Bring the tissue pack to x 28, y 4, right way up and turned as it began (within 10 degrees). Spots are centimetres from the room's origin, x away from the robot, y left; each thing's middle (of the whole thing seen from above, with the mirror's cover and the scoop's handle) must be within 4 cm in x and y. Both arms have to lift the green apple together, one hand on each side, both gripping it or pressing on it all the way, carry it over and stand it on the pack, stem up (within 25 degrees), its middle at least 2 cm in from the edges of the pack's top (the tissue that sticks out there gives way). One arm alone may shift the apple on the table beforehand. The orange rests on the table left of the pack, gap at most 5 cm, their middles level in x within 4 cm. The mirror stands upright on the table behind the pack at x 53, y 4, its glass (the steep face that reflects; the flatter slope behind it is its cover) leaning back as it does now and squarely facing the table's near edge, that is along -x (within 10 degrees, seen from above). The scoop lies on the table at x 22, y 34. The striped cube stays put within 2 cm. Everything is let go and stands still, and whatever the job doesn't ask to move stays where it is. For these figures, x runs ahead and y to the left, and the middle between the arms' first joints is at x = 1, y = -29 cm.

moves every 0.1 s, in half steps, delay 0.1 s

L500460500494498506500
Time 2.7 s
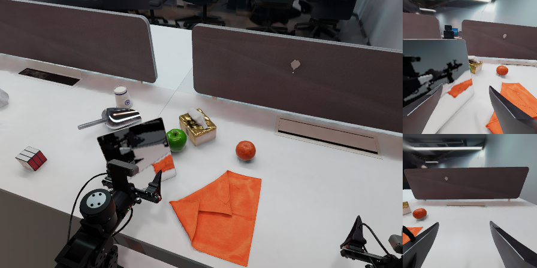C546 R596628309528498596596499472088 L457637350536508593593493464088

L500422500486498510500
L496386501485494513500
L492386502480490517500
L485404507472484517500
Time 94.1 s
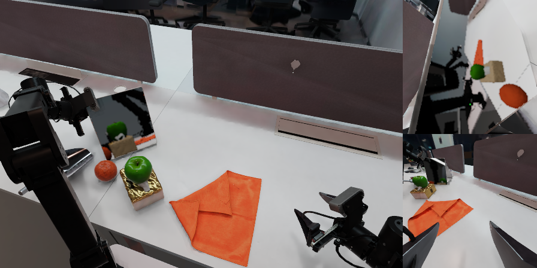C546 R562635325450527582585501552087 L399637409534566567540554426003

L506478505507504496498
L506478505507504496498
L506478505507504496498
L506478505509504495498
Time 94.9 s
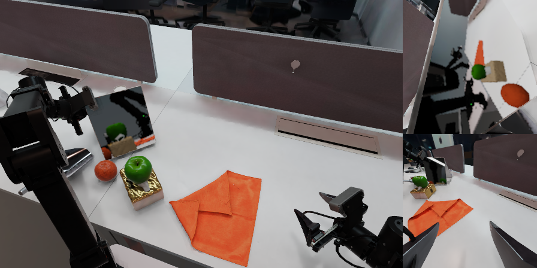C546 R562635325450527582585501552087 L398636409535565568540555427003

L507490502
L503494503
L502496501
hold
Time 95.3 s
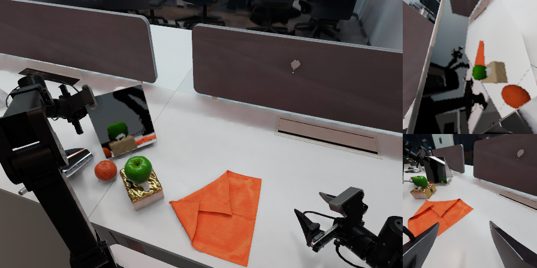C546 R562635325450527582585501552087 L399634410536563568540556427003

hold
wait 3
L526500504500512500498
L551498510500524500498
L571500514500534500498
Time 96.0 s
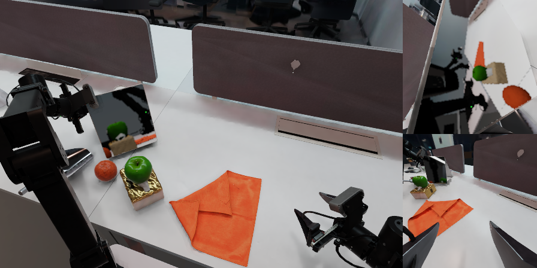C546 R562635325450527582585501552087 L401633410538563568537557426003

L579508512499536498498
L578512508498536499498
L572512509496534499498
L572510509496534499498
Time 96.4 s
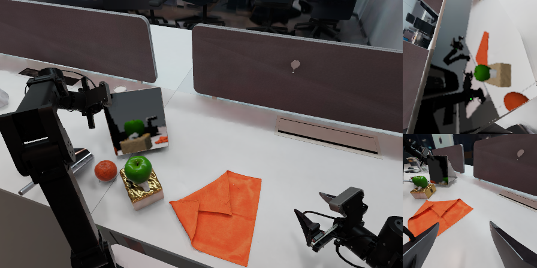C546 R562635325450527582585501552087 L416632414552562558520558421003

L575512506496534499498
L576512504495534497498
L576512504495532497498
L576514502495532497498
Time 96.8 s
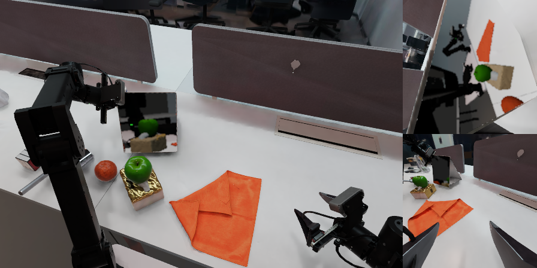C546 R562635325450527582585501552087 L430632417563563546502558419003

L576514502494532495498
L549514496494520495498
L542514494494516495498
L539512497495516497498
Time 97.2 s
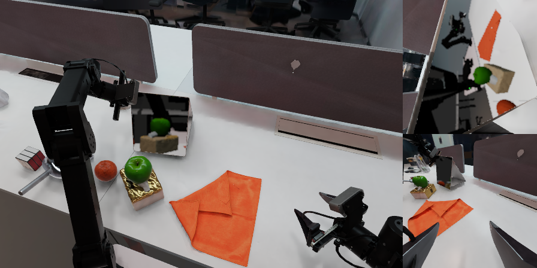C546 R562635325450527582585501552087 L441632419570562536490558419003

L543514497493518498498
L535514491491514497498
L526520490493512496498
L518524490493508496498
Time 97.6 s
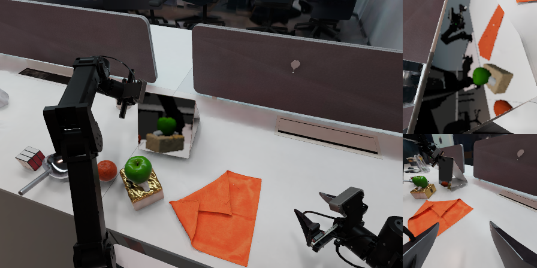C546 R562635325450527582585501552087 L448633420572562530482558421003

L517526493493508498498
L517524493493508498498
L517524493493506498498
L516522491493506498498
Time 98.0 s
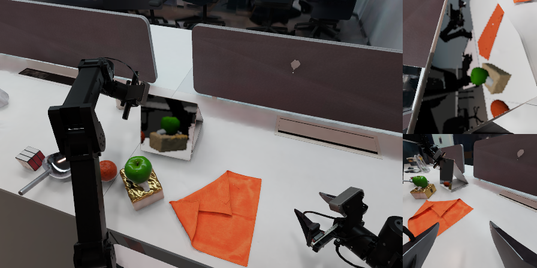C546 R562635325450527582585501552087 L450635421573562527479558422003

L514522492493506498498
L510522491493506498498
L506520492493504498498
L501518491494502500498
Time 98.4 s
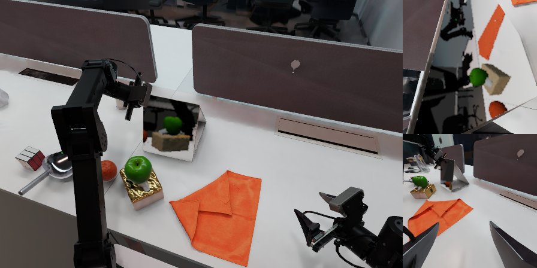C546 R562635325450527582585501552087 L452636421575561525478559422003

L501516491494502500498
L500516492494502502498
L500516492494502502498
L500514492494502502498
L498512494
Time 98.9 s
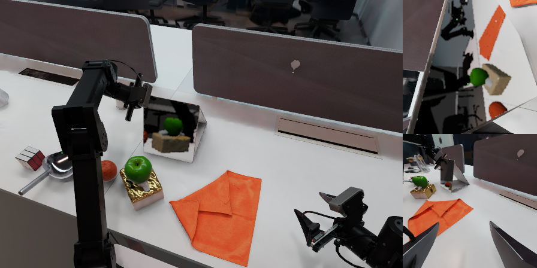C546 R562635325450527582585501552087 L453637420575561524478558421003

L497508497
L498508499
L498508499
L496506499
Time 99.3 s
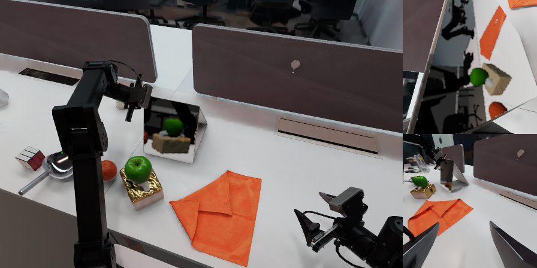C546 R562635325450527582585501552087 L453638420576561523478557421003

L496506499
L498506499
L498506499
L498506499
L496506499
L496506499
L498504499
L498504501
L496504501
L496504499
L496504501
L496504501
L498504501499498502528
L496504501499498502528
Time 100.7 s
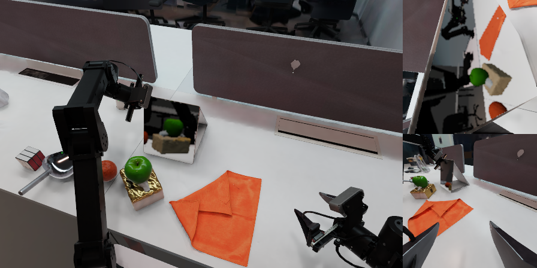C546 R562635325450527582585501552087 L453638420575562523477556420007

L503494503503500495519
L505492503505502494500
L505492503503502495500
L502494501
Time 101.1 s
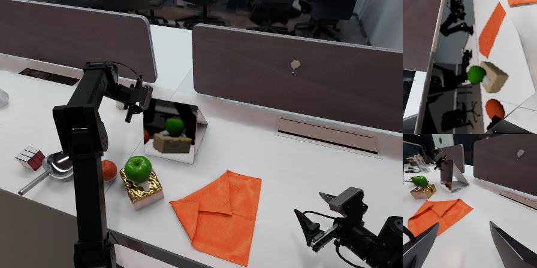C546 R562635325450527582585501552087 L452639420574563523477555420030

hold
L473502506
L445502512500498500500
L433500493491484499500
